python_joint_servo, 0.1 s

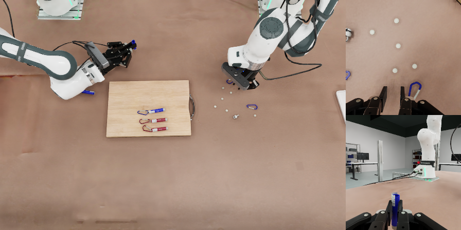R joints -48 78 58 -130 13 127 -131, 258 -146 87, -63 77 0, 77 63 0, 13. L joints -3 14 -24 -147 14 163 7, 404 291 33, 5 -6 -100, -74 -67 0, 25. Camera 872 23 1030, -32 0 -95, -1 100 0
right.servo_j([-0.829, 1.370, 1.017, -2.274, 0.229, 2.219, -2.279])
right.gripper.move(0.013)
left.servo_j([-0.058, 0.244, -0.415, -2.566, 0.241, 2.838, 0.121])
left.gripper.move(0.025)

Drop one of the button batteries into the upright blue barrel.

right.servo_j([-0.829, 1.370, 1.017, -2.274, 0.229, 2.219, -2.278])
right.gripper.move(0.000)
left.servo_j([-0.101, 0.315, -0.376, -2.511, 0.302, 2.871, 0.108])
